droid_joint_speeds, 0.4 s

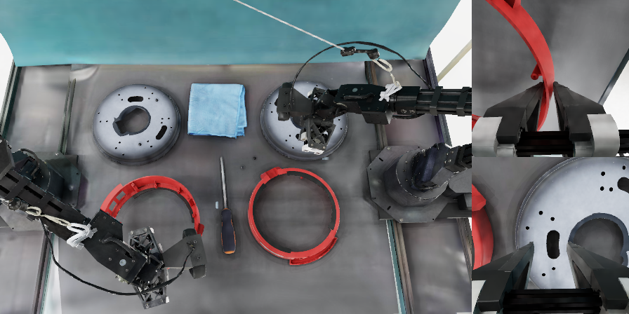R joints -26 -11 46 3 41 -19, 124 -201 79, 9 24 -97, 98 -17 4, 34. L joints -34 10 15 3 66 -50, -202 152 86, 4 -1 -100, -97 -25 -3, 8. Camera -263 -14 958, 34 -2 -94, -2 -100 1

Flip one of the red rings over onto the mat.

[-0.12, 0.33, -0.22, -0.09, 0.28, -0.09, 0.52, 0.00, 0.11, 0.04, 0.00, -0.11, -0.01, 1.00]
